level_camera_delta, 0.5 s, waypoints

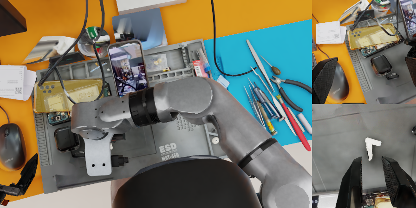R -111 662 37, 1 99 -14, -100 0 -7, 23. L -261 525 3, 17 59 79, 98 -4 -18, 82. Camera 698, 0 98 18, 100 0 0

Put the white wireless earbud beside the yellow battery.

R501514500501498500501 L500500500
